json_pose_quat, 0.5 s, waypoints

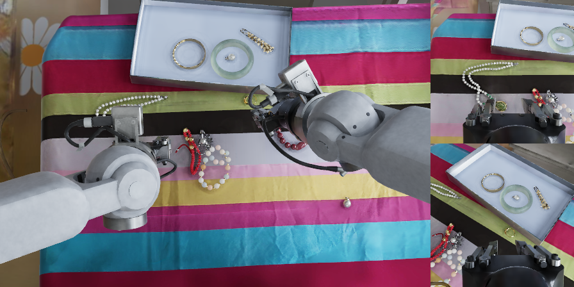R 606 -88 65, 45 30 -84, 55 -84 0, 31. L 550 116 69, 51 -3 -86, -1 -100 3, 45. Camera 170 13 1119, 33 -1 -94, -4 -100 0
{"right": {"position": [0.606, -0.088, 0.065], "rotation": [0.081, -0.920, -0.274, -0.270], "gripper": 0.031}, "left": {"position": [0.550, 0.116, 0.069], "rotation": [0.017, 0.965, -0.002, 0.263], "gripper": 0.045}}

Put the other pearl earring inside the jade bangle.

{"right": {"position": [0.457, -0.215, 0.058], "rotation": [0.058, -0.942, -0.209, -0.256], "gripper": 0.030}, "left": {"position": [0.514, 0.112, 0.063], "rotation": [-0.050, 0.938, 0.279, 0.200], "gripper": 0.046}}
